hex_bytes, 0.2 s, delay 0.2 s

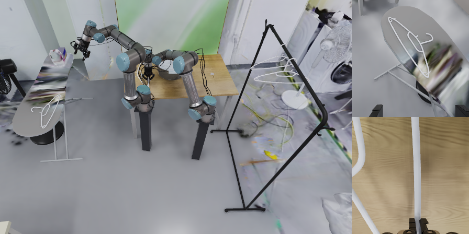R -172 1461 1702, 1 97 -23, 99 2 14, 7. L -741 1146 1603, -46 85 -26, -81 -28 51, 87. Camera 1539, 5 76 65, 100 -7 0

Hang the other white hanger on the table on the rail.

79D8C45B78768828CDFF380080080080080080000C
